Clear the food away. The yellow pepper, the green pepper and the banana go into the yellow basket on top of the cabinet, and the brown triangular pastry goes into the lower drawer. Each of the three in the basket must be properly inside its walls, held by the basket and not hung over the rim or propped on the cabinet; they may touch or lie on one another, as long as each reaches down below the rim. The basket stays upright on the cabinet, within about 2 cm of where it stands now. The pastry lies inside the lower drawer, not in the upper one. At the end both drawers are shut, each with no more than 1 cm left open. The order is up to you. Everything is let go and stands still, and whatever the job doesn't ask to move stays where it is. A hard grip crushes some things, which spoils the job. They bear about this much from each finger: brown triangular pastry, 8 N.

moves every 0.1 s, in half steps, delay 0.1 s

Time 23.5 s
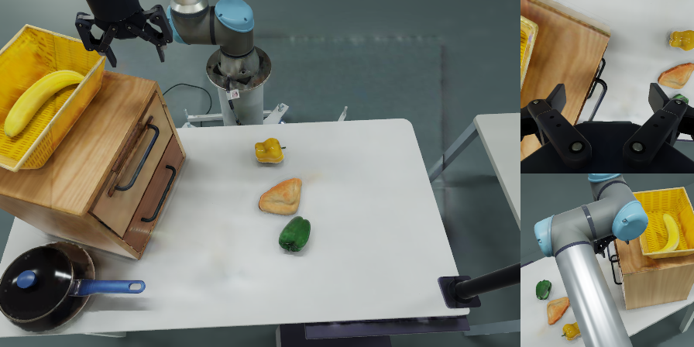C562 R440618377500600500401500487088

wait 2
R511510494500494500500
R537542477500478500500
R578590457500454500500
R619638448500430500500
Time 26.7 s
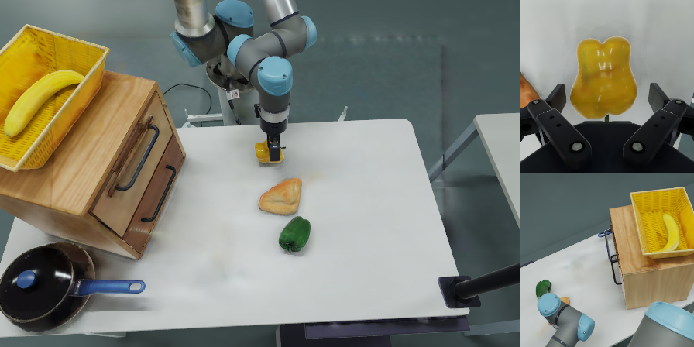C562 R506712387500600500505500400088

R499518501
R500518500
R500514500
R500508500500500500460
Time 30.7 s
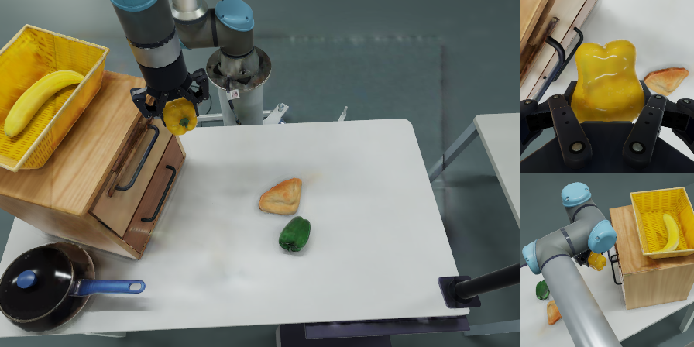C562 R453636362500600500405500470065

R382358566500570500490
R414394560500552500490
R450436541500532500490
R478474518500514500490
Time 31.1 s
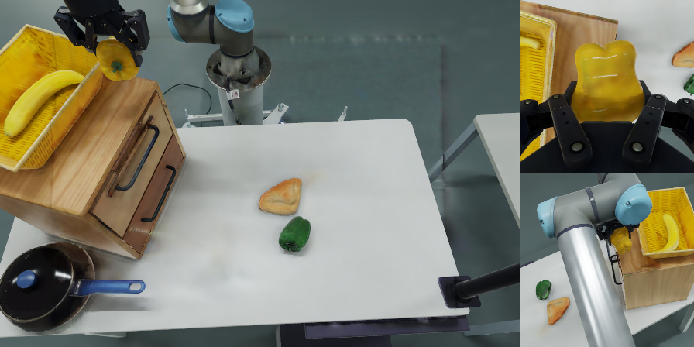C562 R433611373500600500401500511065

R493494505
hold
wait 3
R460498485500516500490
R360496461500550500490
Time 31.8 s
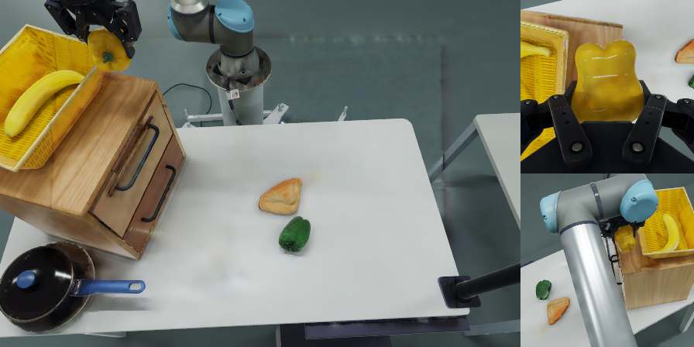C562 R430609375500600500401500516065

R264500453500582500490
R267508469501578499490
R369510490501544499490
R463506499501512499490
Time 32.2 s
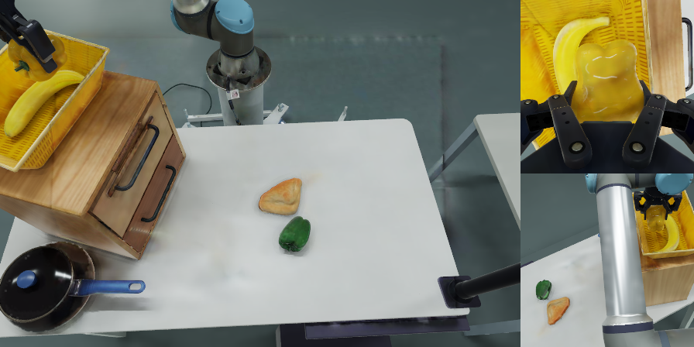C562 R394609368500600500417500556065

hold
hold
hold
hold
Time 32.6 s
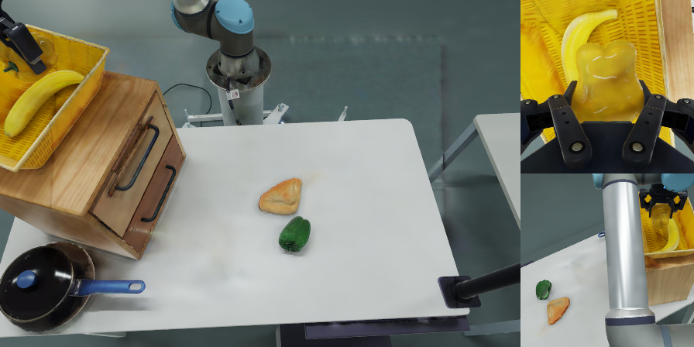C562 R394609368500600500417500556065

R501514499
R501526499
R500532500
R501528501
R500528500
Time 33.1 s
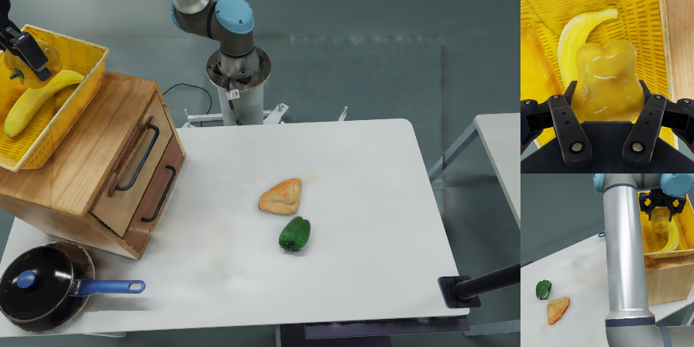C562 R394614368501600501417500556065

R500530500
R500530500
R501530501
R501528501
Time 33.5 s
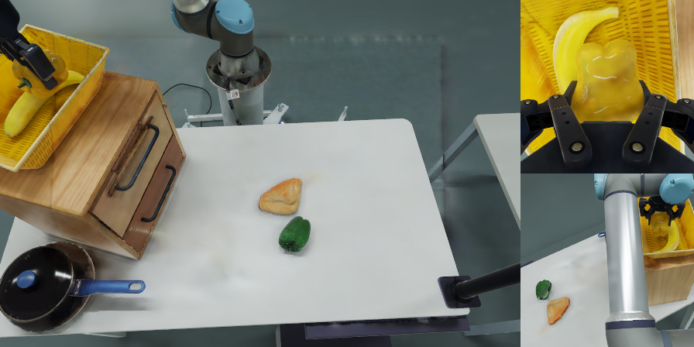C562 R394620368501600501417500556065

R501528501
R500528500
R500530500
R500530500
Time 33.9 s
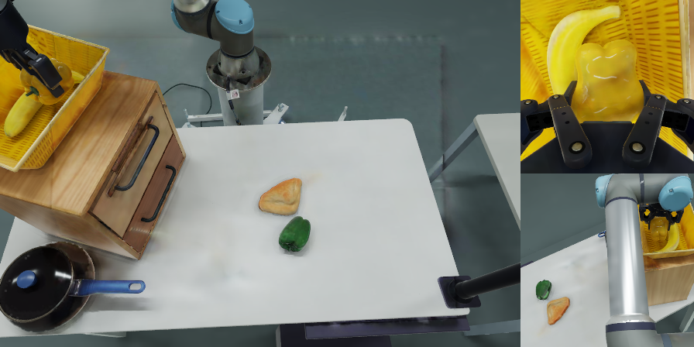C562 R394626368501600501417500556065

R501530501
R501524501
R500520500
R500510500
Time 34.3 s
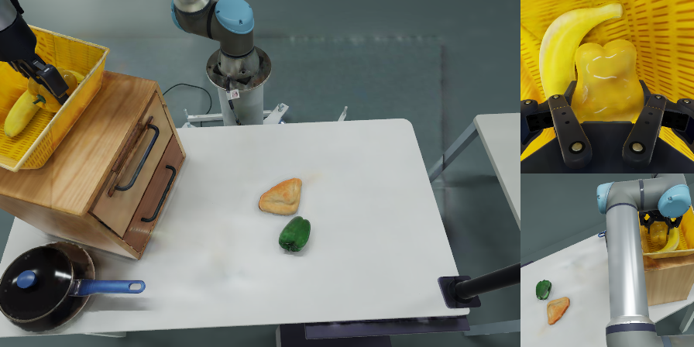C562 R394630368501600501417500556065

R500504500
R501500501499500501514
R500498500499500501512
R500498500500500500512
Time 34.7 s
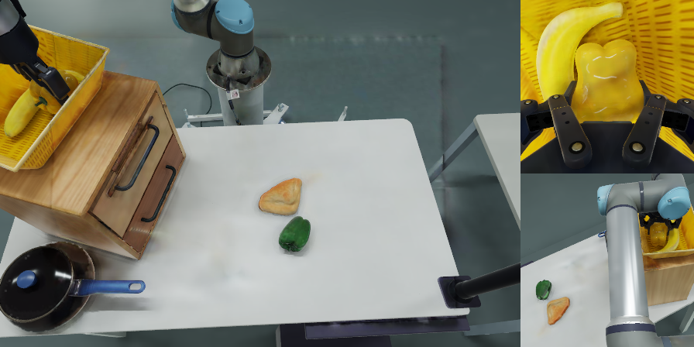C562 R394632368500600500417500556066

R499498501500500500509
R500490500
R500480500
R500468500
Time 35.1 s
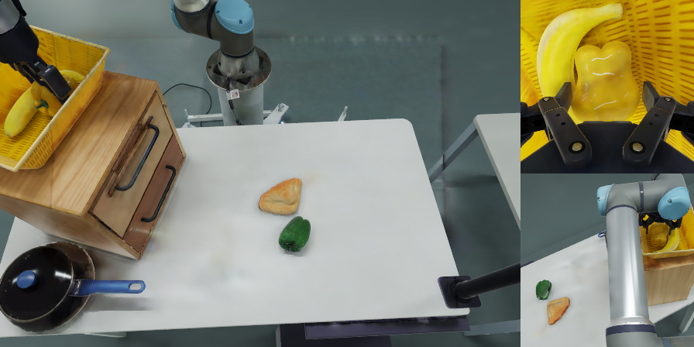C562 R394630368500600500417500556076

R500470500
R499472499
R499472499
R499472499
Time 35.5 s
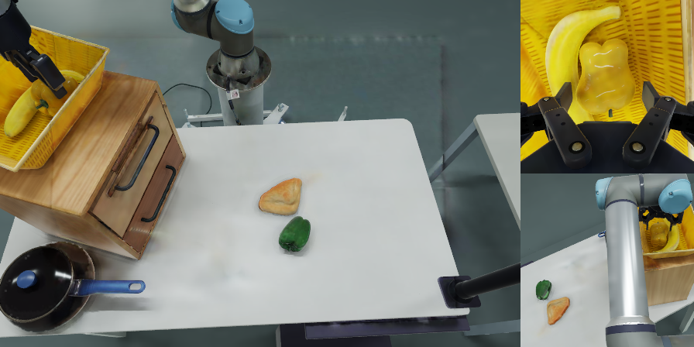C562 R394625368500600500417500556076

R500472500
R500472500500500500512
R499472499500500500512
R499482499500500500512
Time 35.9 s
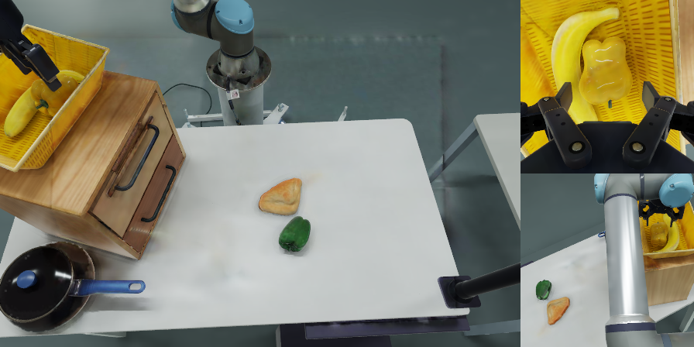C562 R394620369500600500417500556082

R499492499
hold
hold
R543500479
R638500438
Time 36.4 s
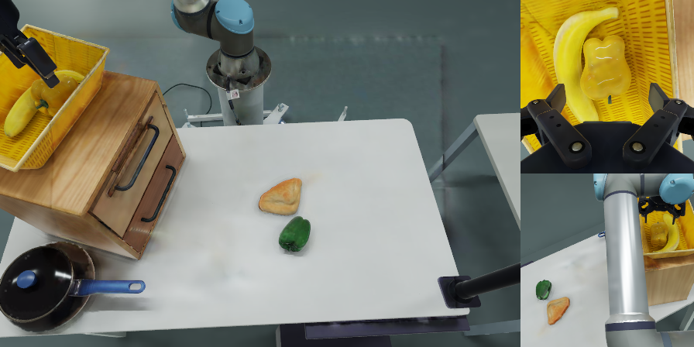C562 R394618368500600500417500556088

R729498412500502500500
R717496428
R620496468
R534498492
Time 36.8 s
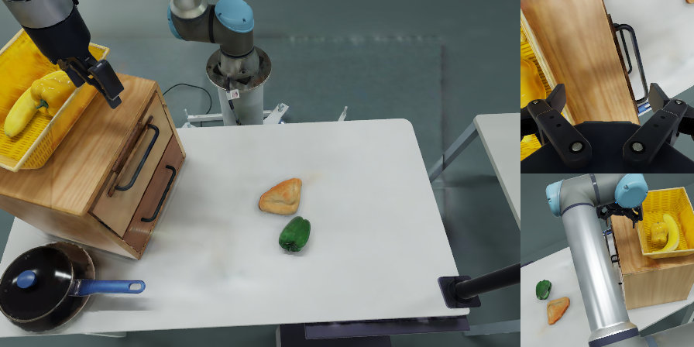C562 R427618356500600500417500556088

hold
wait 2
R511510488
R541546451
R589598403500502500500
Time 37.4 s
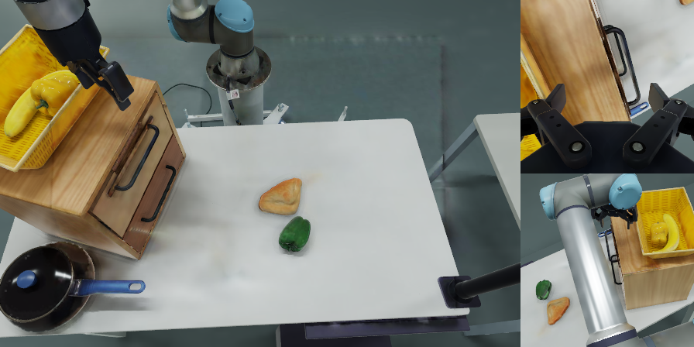C562 R431620353500600499418500557088

R644650366
R691690355503504500500
R638634406
R660650420
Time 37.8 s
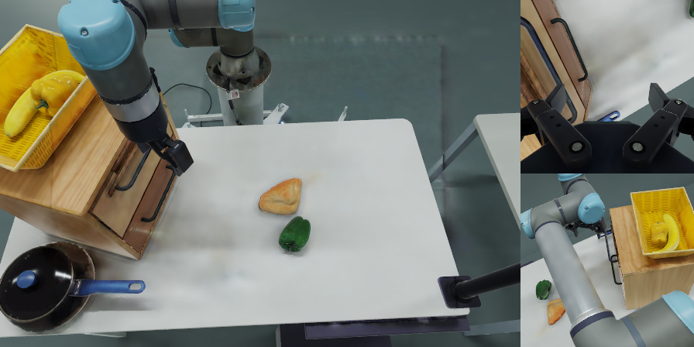C562 R456644332500600500418500558088

R692674432500504500500
R674656443
R667650469
R672656487
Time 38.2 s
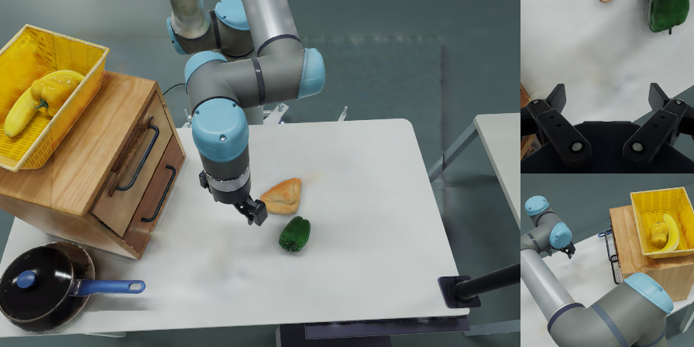C562 R486671320500600500420500560088

R655638494
R627616508500502500500
R604598515
R607600518
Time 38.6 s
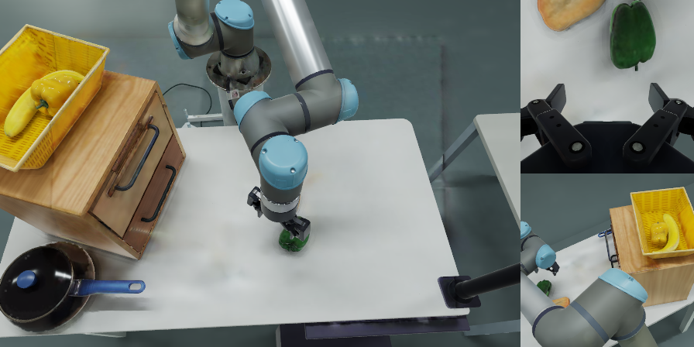C562 R511693320500600499420501560088

R546546512
R511514502
R500504500
R500504500
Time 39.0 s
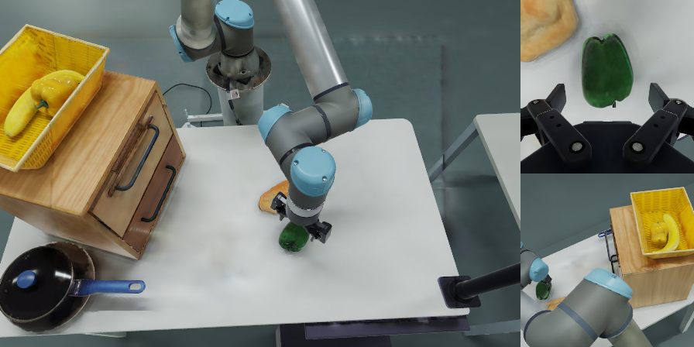C562 R521702322500600499420501560088

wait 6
R501510501
R501520501
R501530501
R501530501
R501530501
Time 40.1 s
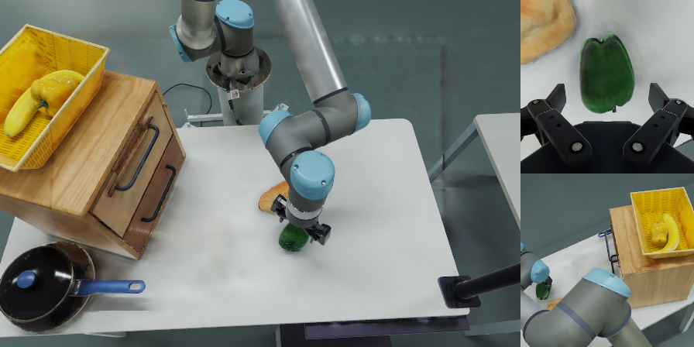C562 R521706322500600500420500560088

R501530501
R500530503
R500530503
R500520503
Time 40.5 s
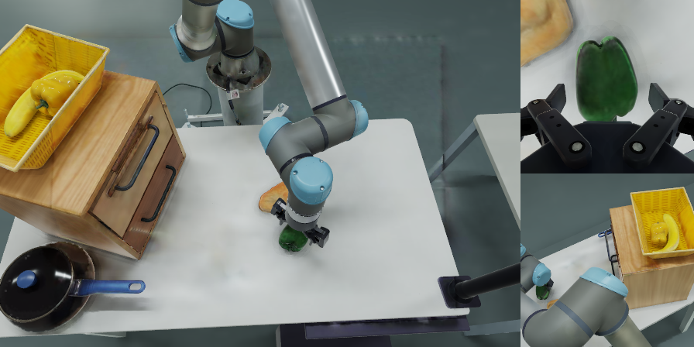C562 R521711322500600500420500560088

R501518501
R501518501
R501518501
R500518503
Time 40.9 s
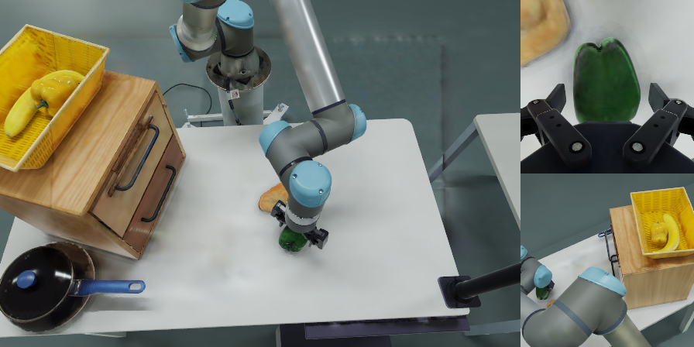C562 R521714322500600500420500560088

R501516501
R500514503501500501460
R501506501501500501460
R501500501500500500460
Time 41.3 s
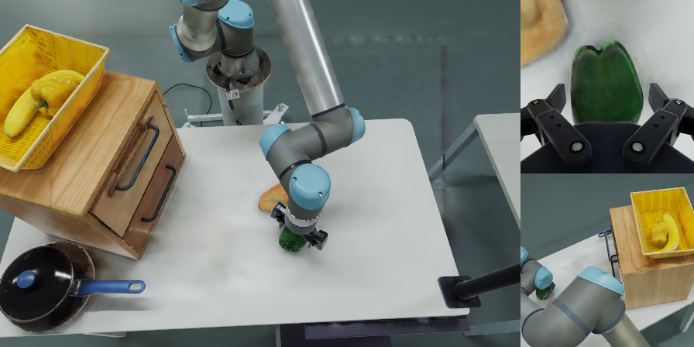C562 R521716322500600500420500560080

R501500499500500500460
R500502500500500500460
R500502503501500499460
R500502503500500500460
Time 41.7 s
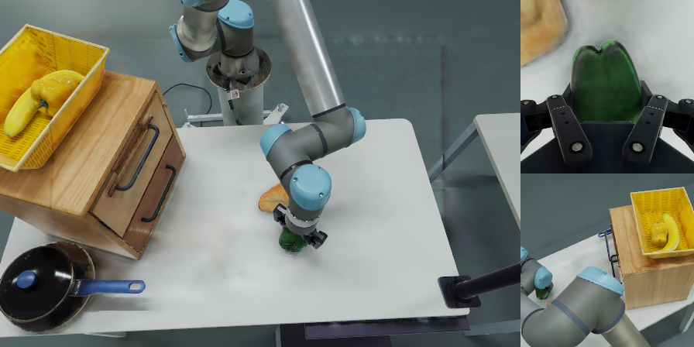C562 R521716322500600500420500560066

hold
hold
hold
hold
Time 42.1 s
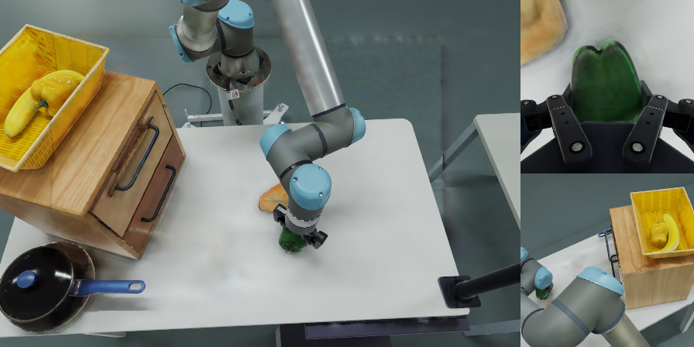C562 R521716322500600500420500560066

R500492503
R500482503
R500474503
R501468499
R501468499
R501468499
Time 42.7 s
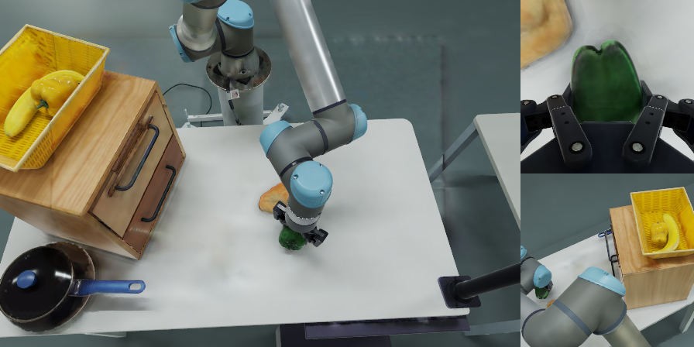C562 R521713322500600501420499560066

R501476499
R501486499
R501494499
R501494499
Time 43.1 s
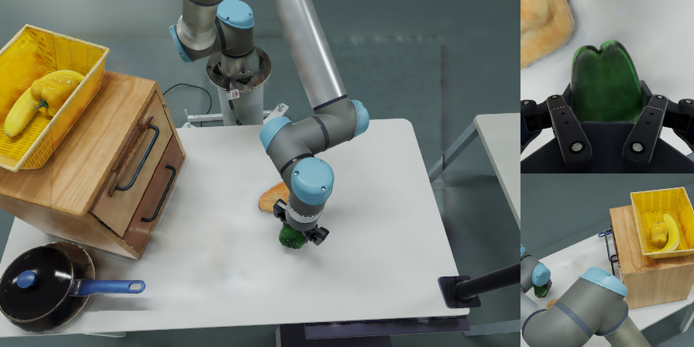C562 R521710322500600500420499560066

R501494499
R501494499
hold
hold
hold
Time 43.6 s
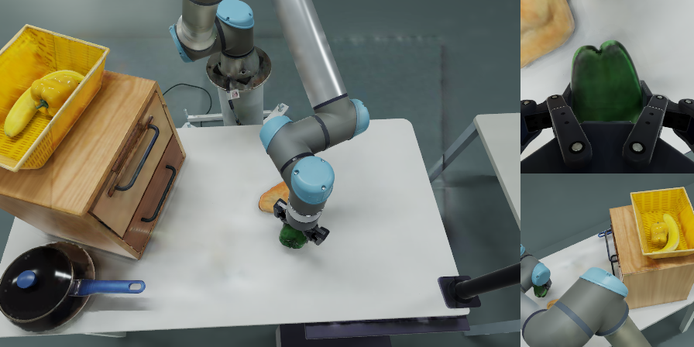C562 R521709322500600500420500560066

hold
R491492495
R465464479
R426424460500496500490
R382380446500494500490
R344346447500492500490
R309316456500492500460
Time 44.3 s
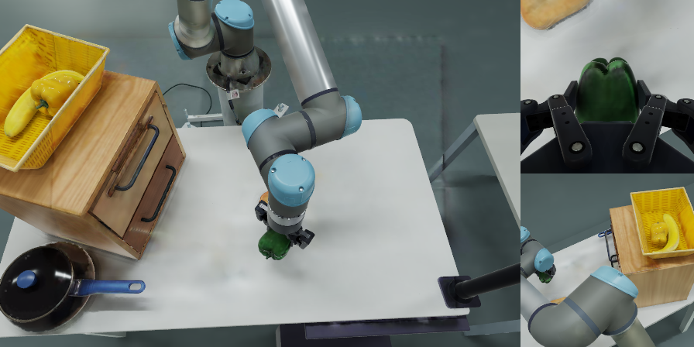C562 R507694315500600500419500558061

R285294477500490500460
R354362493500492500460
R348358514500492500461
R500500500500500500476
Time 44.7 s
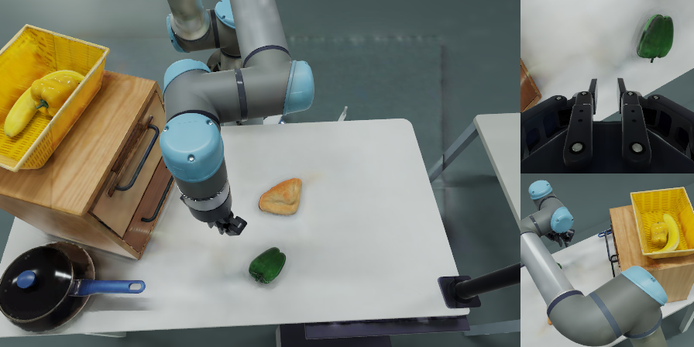C562 R475663311500600500416499554017

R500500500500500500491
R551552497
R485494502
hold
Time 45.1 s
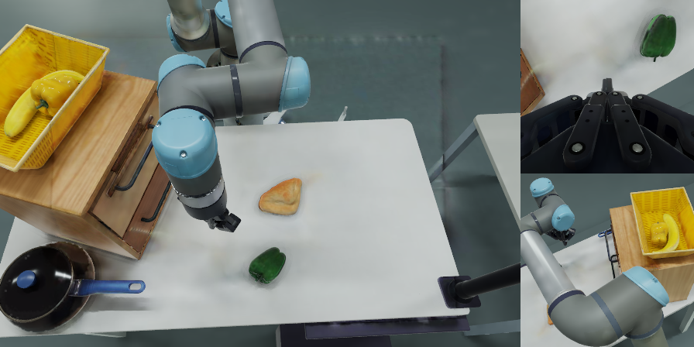C562 R474662311500600500415499553000

hold
hold
R500504500500500500540
R501506499500500500540
R501506499500500500540
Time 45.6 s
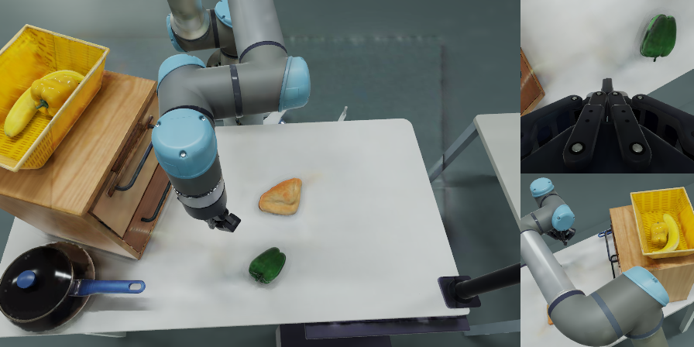C562 R474662311500600500415499553006

R503506500500500500540
R503508500500500500540
R506510500500500500540
R504508498501500501540
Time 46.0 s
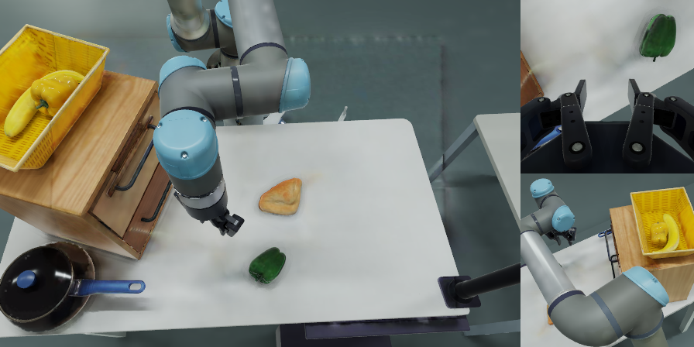C562 R474663311500600500415500553054

R504508498501500501528
R503508500501500501516
R503508500
R503508500
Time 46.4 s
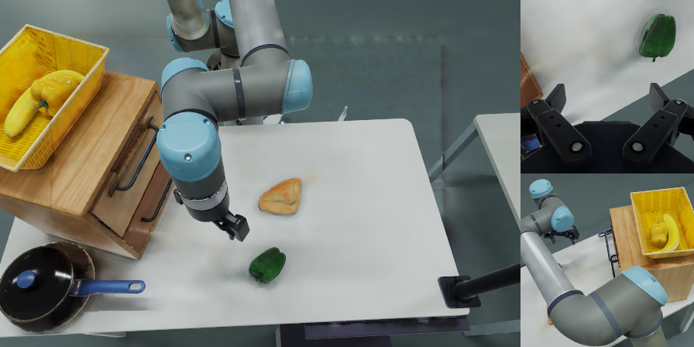C562 R475664311499600500415499553088

R501504499
R500504500
R500504500
R500504500
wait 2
R516524491500504500500
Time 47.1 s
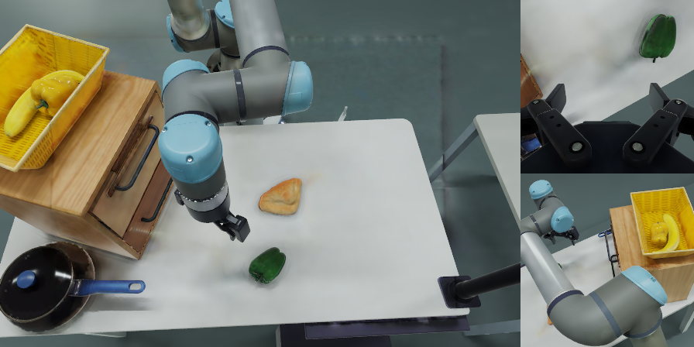C562 R475664311499600500415499553088

R555578471499514499500
R604646453500528497500
R635688451500536497500
R632686463501534499500
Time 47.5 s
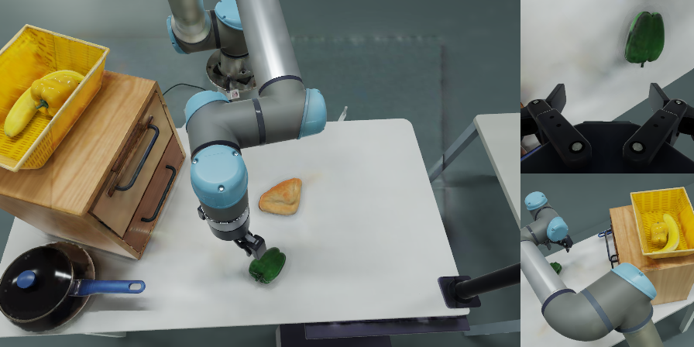C562 R486681305500600500422500562088

R597636482500524500500
R546566493500512500500
R511516499
R500500500
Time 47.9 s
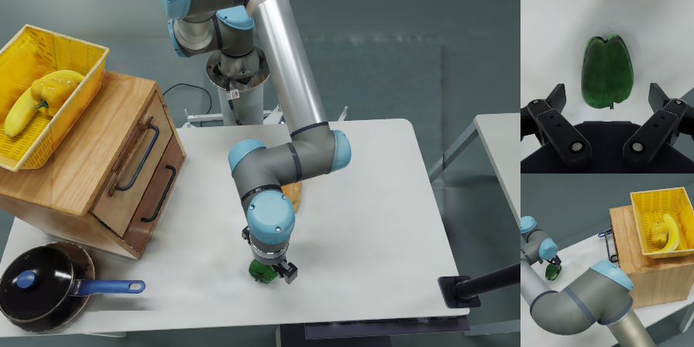C562 R502702302500600500431500572088

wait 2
R500510500
R500520500
R500528500
R500530500
R500530500
